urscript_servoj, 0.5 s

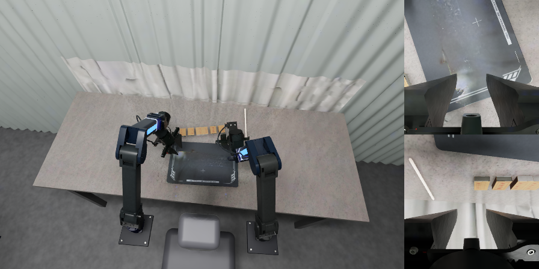R joints 17 127 56 34 6 4, 483 -129 103, 77 13 -63, -17 99 0, 43. L joints -6 126 84 -51 27 -76, 365 131 124, -15 -44 -89, -94 34 -1, 41. Camera -100 -21 1161, 48 3 -88, 6 -100 0
servoj([0.2921, 2.2152, 0.9714, 0.5850, 0.1068, 0.0647]) # right
rq_move(123) # right
servoj([-0.1080, 2.2064, 1.4718, -0.8974, 0.4718, -1.3229]) # left
rq_move(130) # left

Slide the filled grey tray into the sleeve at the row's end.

servoj([0.2666, 2.1729, 0.9349, 0.6025, 0.0915, 0.0481]) # right
rq_move(125) # right
